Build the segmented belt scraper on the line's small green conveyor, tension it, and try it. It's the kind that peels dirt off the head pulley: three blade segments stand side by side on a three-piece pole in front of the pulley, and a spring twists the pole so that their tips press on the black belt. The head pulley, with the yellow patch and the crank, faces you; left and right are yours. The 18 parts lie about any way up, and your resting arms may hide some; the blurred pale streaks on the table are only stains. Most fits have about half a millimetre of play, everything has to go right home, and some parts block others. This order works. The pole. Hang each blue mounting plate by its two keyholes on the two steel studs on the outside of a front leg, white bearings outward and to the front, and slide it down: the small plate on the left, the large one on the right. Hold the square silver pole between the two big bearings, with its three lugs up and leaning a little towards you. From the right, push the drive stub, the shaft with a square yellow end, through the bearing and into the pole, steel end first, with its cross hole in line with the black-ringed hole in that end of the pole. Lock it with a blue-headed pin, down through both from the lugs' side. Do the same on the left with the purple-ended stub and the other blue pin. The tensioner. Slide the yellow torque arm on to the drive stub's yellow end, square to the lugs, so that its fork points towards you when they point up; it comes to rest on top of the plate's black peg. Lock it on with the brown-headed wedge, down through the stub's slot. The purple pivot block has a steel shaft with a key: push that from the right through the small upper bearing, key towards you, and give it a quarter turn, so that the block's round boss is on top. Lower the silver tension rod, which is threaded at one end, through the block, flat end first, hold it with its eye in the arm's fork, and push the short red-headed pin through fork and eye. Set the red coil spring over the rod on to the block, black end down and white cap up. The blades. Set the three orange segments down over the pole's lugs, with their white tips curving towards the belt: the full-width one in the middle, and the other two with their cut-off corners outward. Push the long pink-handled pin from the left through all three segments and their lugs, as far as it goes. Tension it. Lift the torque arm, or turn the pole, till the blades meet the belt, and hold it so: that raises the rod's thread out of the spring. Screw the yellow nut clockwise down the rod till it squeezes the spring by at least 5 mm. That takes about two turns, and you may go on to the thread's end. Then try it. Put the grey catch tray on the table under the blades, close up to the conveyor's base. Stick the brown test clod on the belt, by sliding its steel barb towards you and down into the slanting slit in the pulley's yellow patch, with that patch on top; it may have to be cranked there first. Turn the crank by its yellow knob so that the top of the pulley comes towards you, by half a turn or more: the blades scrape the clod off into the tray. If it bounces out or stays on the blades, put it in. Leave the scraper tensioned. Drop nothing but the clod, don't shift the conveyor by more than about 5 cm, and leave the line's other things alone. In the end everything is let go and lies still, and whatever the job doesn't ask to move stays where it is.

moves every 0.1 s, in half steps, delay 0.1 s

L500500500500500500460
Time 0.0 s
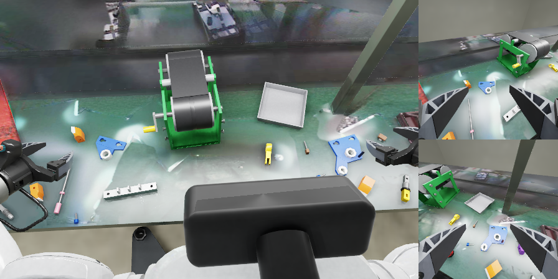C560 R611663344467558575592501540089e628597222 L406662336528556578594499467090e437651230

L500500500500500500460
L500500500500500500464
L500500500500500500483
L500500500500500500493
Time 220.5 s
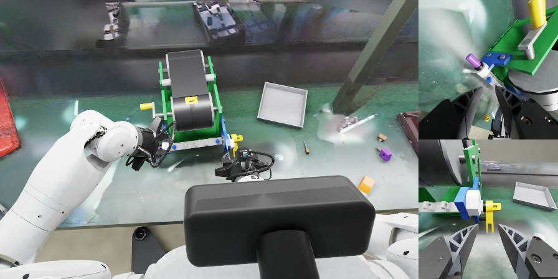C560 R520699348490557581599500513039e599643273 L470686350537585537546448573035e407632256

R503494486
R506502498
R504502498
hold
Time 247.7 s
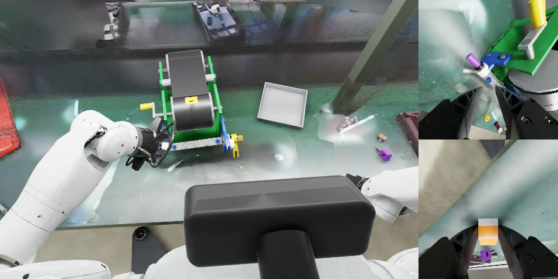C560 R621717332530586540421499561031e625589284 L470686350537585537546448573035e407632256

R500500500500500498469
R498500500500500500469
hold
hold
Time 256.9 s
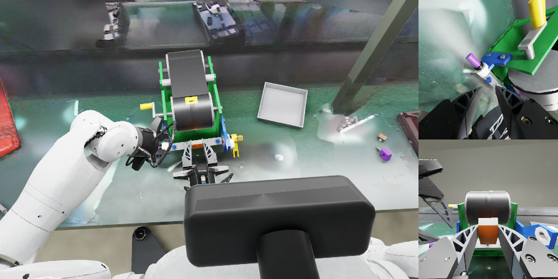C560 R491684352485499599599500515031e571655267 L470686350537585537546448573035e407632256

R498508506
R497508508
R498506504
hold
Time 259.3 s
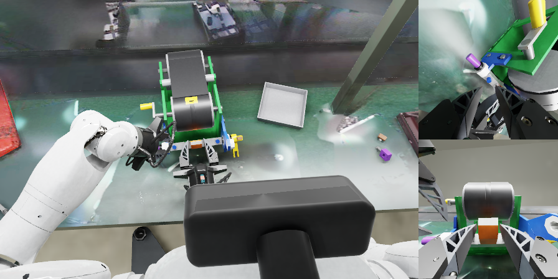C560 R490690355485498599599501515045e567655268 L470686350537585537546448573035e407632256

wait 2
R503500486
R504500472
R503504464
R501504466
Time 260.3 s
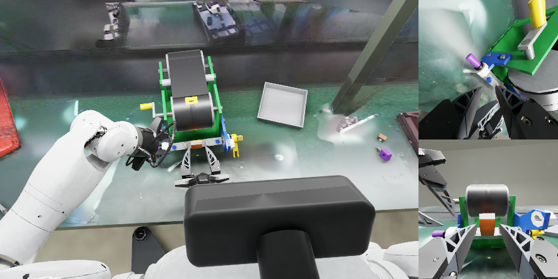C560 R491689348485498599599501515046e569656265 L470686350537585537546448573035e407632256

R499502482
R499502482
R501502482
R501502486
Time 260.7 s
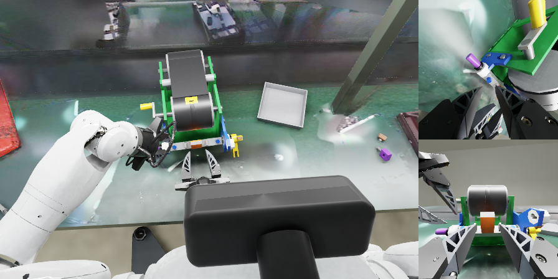C560 R492689346485498599599501515046e570656264 L470686350537585537546448573035e407632256

R499502492e497504484
R498500496e497504486
hold
hold
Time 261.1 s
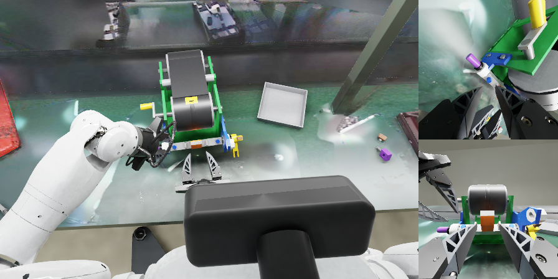C560 R492690345485498599599501515046e570656262 L470686350537585537546448573035e407632256

R496500496
R496500496
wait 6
L480508496500496504500e495496492
L429530485499486518500e478482474
L368548466499474536500e460460451
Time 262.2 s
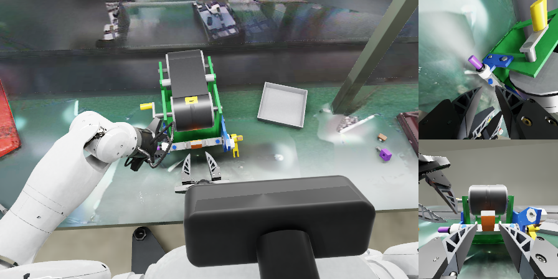C560 R491690344485498599599501515046e570656262 L466687350534586538545450574035e406631254

L326548447502468550500e449438438
L310532435508472557500e445420436
L320508434510480557500e448410446
L352488443510488551500e459412463
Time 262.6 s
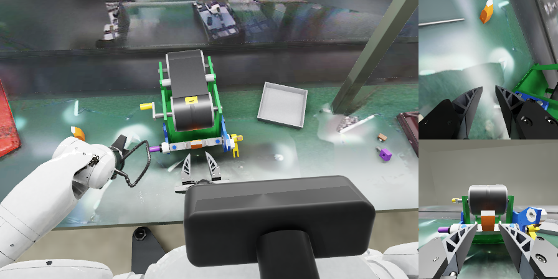C560 R491690344485498599599501515046e570656262 L432694341494589546544461581035e397619244

L395478460511496541500e472426478
L442484473506500527500e483452491
L479494486501500510500e492478497
L498500494
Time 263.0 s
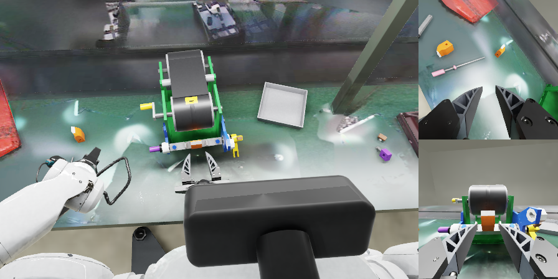C560 R491690344485498599599501515046e570656262 L413690335470581551549467581035e392607240

hold
hold
hold
L486506501502500504500e500498498
L444522502509500515500e501498492
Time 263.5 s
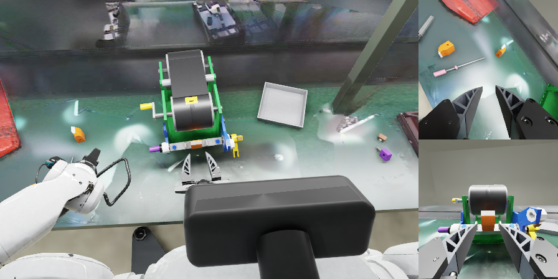C560 R491690344485498599599501515046e570656262 L413690335470580551549467581035e391606239

L394540498514504529500e499496484
L361554479515510541500e500494478
L353558459512522549500e500492474
L367560436504534552500e500490474
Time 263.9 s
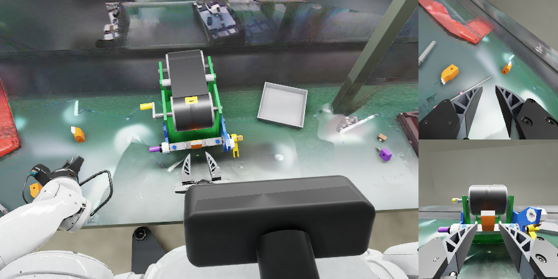C560 R491690344485498599599501515046e570656262 L391696336457564564562470572035e391605237

L394556420498542550500e500488476
L430552414493546544500e500488478
L458546419488542531500e501490482
L478532442491528517500e501492488
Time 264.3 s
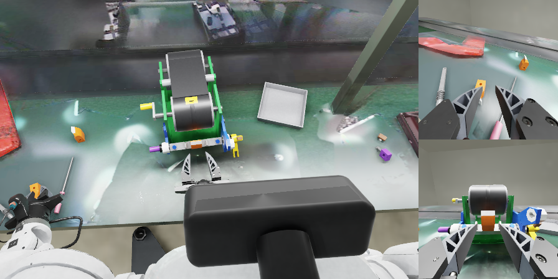C560 R491690344485498599599501515046e570656262 L374705323461550577587494548035e391603232

L488512473495510508500e500496496
L496504494
hold
hold
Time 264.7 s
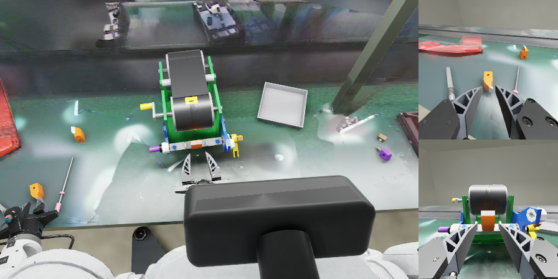C560 R491690344485498599599501515046e570656262 L372708317465550579591500541035e392603231

hold
L495506510500500500512
L491514517500500500512
L490514521502500500507
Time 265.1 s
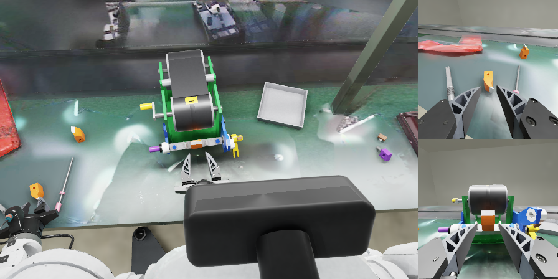C560 R491690344485498599599501515046e570656262 L371709318465551579591500541043e392604230

L491512519
L493512515
L495510514
L495508512
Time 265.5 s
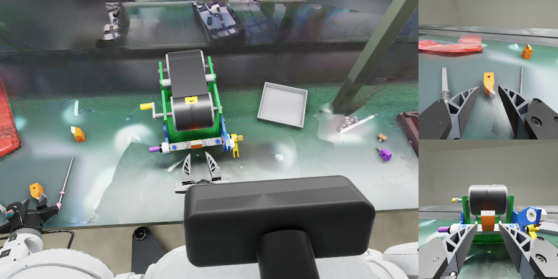C560 R491690344485498599599501515046e570656262 L370712322465550579591500541046e394609230

L495508512
L495508512
L497508512
L497506510
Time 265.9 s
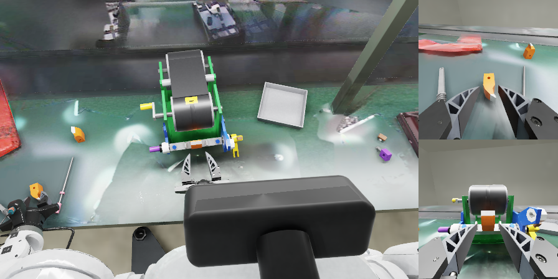C560 R491690344485498599599501515046e570656262 L369713324465550579591500541046e395612230

L497506508
L497506508
L497506508
L497506508
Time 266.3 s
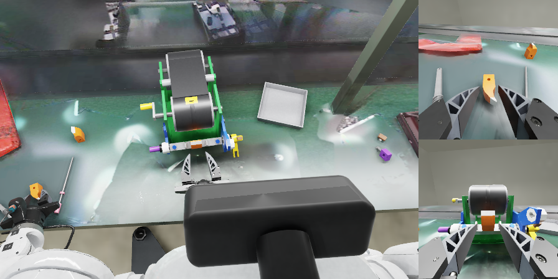C560 R491690344485498599599501515046e570656262 L368714326465550579591500541046e396614230

L497506508
L497506508
L497506508
L497506508
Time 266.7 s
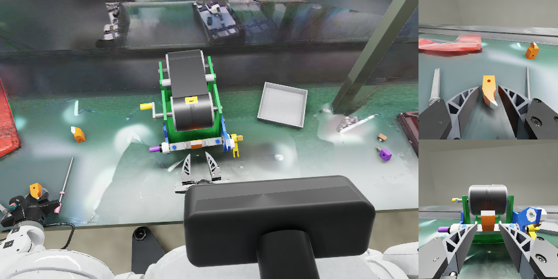C560 R491690344485498599599501515046e570656262 L367715327465550579591500541046e396616231

L497506508
L497506508
L498504504
L500500502
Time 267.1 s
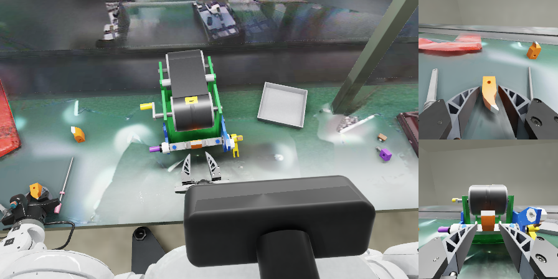C560 R491690344485498599599501515046e570656262 L366716329464550579591500541046e397617231

hold
hold
hold
L502500500500500500460
L500502500500500500460
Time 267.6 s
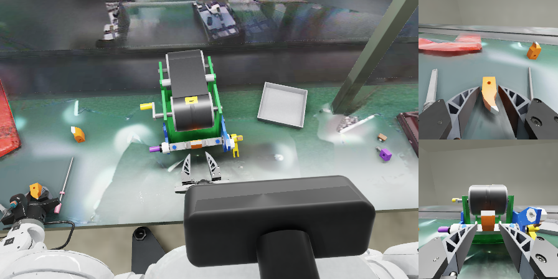C560 R491690344485498599599501515046e570656262 L366716329465550579591500541040e397618231

L500502500500500500467
L500502500500500500478
L500502498498500500478
L500502498498500500478
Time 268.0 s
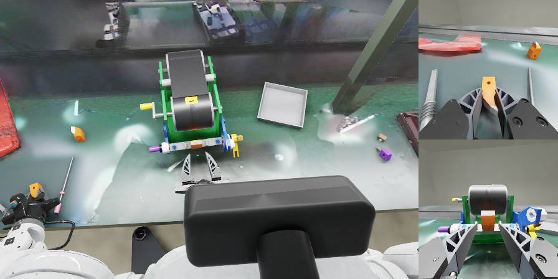C560 R491690344485498599599501515046e570656262 L366716329465550579591500541023e397618231

hold
hold
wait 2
L500488498
L500476498
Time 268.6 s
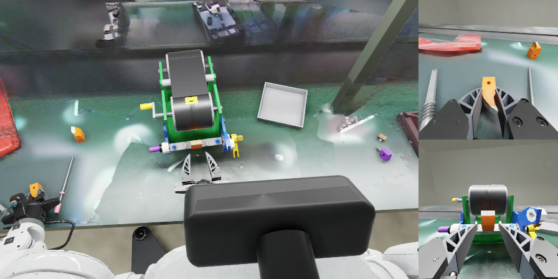C560 R491690344485498599599501515046e570656262 L367716329465551579591500541023e397617231

L498468504
L498474504
L498472504
L498468504
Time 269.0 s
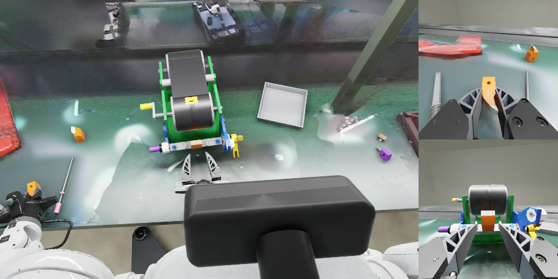C560 R491690344485498599599501515046e570656262 L367712328465551578591500541023e395612231

L498464506
L500474504
L500486502
L498494502
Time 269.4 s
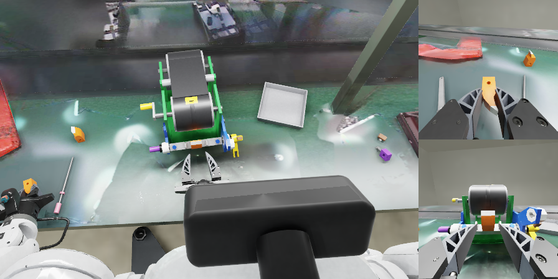C560 R491690344485498599599501515046e570656262 L367707328465551578591500541023e392607232

L498496504
L498494504
L498494504
L498494504
L500494506
L500494506
L500496504
L500496504
L500496504
L500498504
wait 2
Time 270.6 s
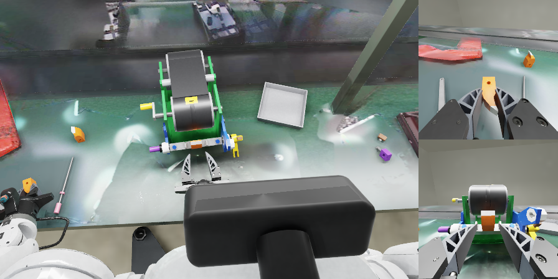C560 R491690344485498599599501515046e570656262 L367706329465551579591500541023e392606232

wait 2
L502494504504496498490e502502498
L507480517513482491490e504510496
L514464531522464480490e506518494
L525452538529452468490e510526495
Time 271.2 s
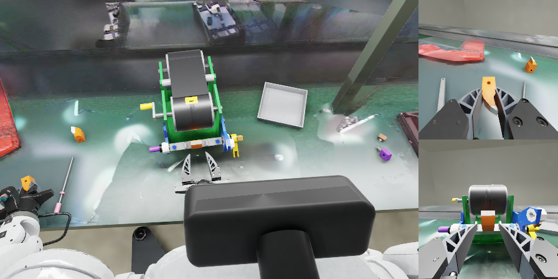C560 R491690344485498599599501515046e570656262 L366704331459548578587494550023e393608232

L536450533531442458490e513532493
L551458520528436450490e516536495
L569470509522438444490e518538495
L586478501517444439490e518538497
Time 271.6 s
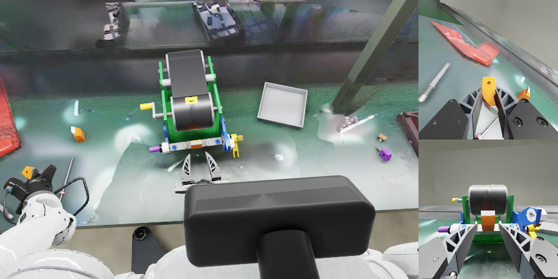C560 R491690344485498599599501515046e570656262 L373695334441549564551460577023e396614231

L599486494511452439490e518534497
L601488492506462444490e516530499
L587488495503474456490e514524499
L558490498502486474490e508514501
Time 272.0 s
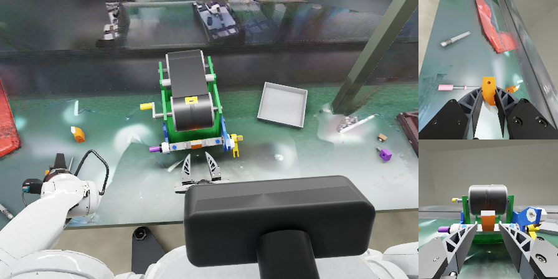C560 R491690344485498599599501515046e570656262 L391693332447569548504445583023e399620230

L526496502503496490490e504506500
L508500501
hold
hold
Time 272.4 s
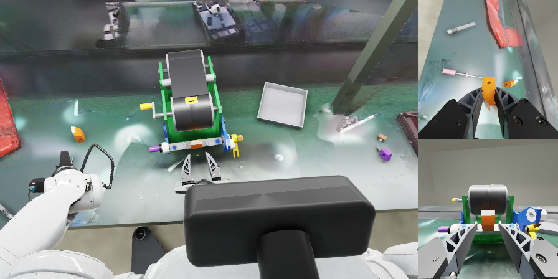C560 R491690344485498599599501515046e570656262 L396693332450573547496444583023e400622230

hold
L510508497499496492490e504508498
L537532491498486474490e521530494
L577558484498474450490e545558485
L618572481499464430490e568578481
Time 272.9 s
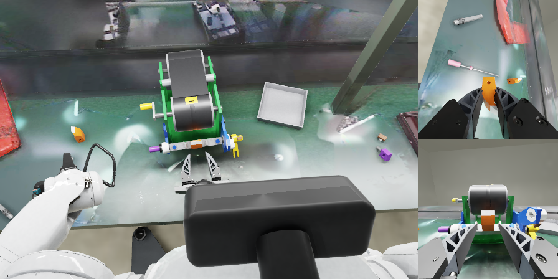C560 R491690344485498599599501515046e570656262 L402697330458579543483446582023e403626229

L653568488500460416490e588586483
L679550500501460410490e603586488
L685524514501462410490e609578494
L671502521500468418490e604562500
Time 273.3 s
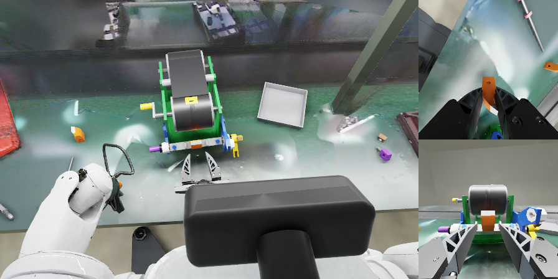C560 R491690344485498599599501515046e570656262 L434709328500593537436472571023e420641226

L635486522501476434490e586544503
L583484516501486460490e554526502
L533492509501494484490e524510502
L508498503
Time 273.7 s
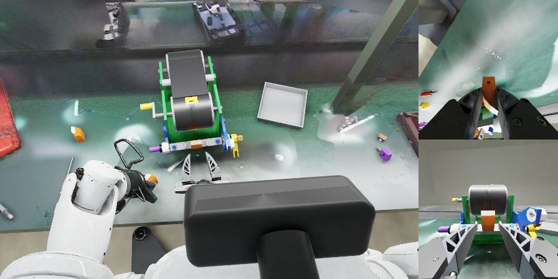C560 R491690344485498599599501515046e570656262 L457707332530587539421500561023e434650226

hold
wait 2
L500508500
L500514500
L500516500
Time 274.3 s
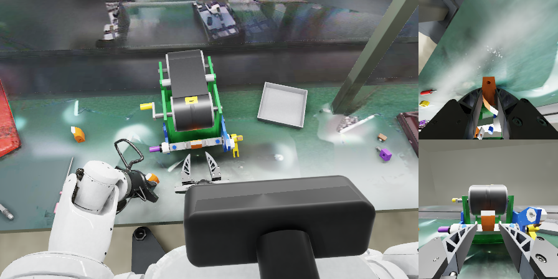C560 R491690344485498599599501515046e570656262 L457708332531587540421500561023e435650226

L502514500
L502514500e520506500
L502512500e522508500
L502510500
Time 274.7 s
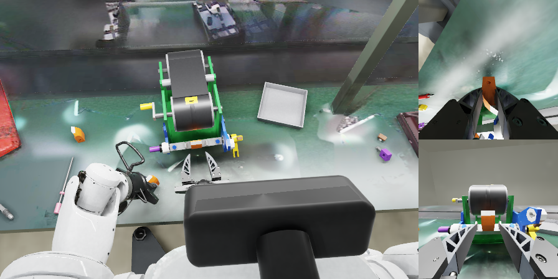C560 R491690344485498599599501515046e570656262 L457711332530587540421500561023e437651226

L502508500
L500508500
L500508502
L500508502
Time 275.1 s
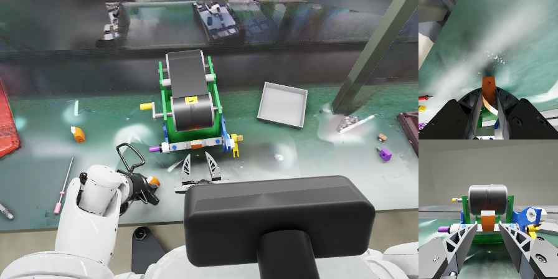C560 R491690344485498599599501515046e570656262 L458713332531587540421500561023e439651226

L500508502e518506501
L502510500e520506502
L504510500
L502508500
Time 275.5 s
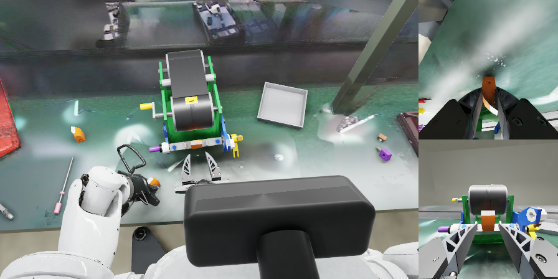C560 R491690344485498599599501515046e570656262 L458715332531587540421500561023e441652226

L498508502
L500504502
hold
hold
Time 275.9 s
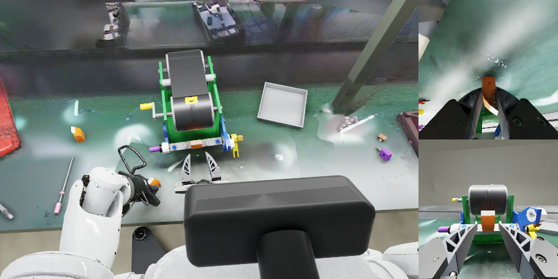C560 R491690344485498599599501515046e570656262 L458716332531586540421500561023e442652226

hold
L498502500500500500525
L498502500500500500525
L500502500500500500520
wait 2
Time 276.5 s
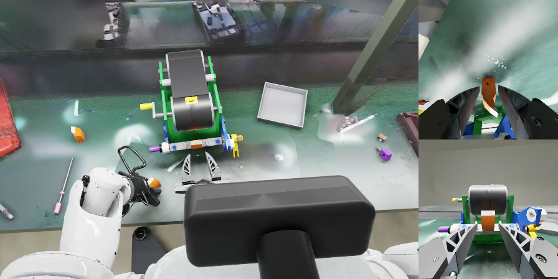C560 R491690344485498599599501515046e570656262 L458716332531586540421500561046e442652226

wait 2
L496488496
L493478491
L493480491
L493480489
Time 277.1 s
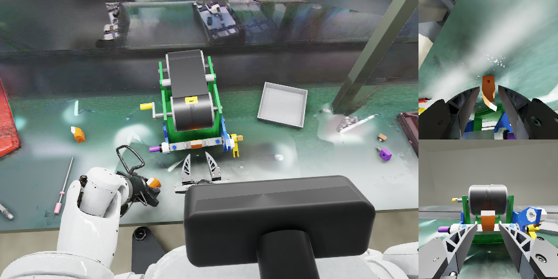C560 R491690344485498599599501515046e570656262 L457714331531586540421500561046e441652225

L491476487
L489474487
L491474485e505498488
L491474485e507498488
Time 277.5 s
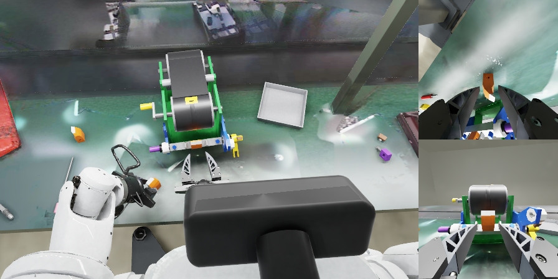C560 R491690344485498599599501515046e570656262 L455709329531586540421500561046e440651223

L495482492
L496492496
hold
hold
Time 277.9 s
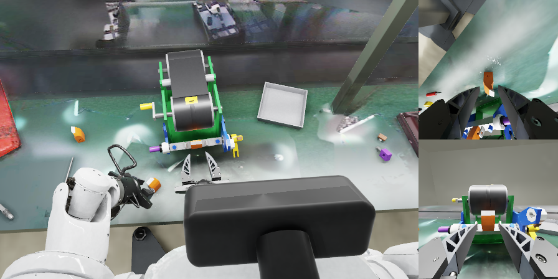C560 R491690344485498599599501515046e571656262 L454706328531586540421500561046e441650222

hold
R506500504498496498500e514498503
R515504509494482494500e553490512
R529504510491466487500e599474522
R540500501487456485500e628456526
R541494483483454487500e631442524
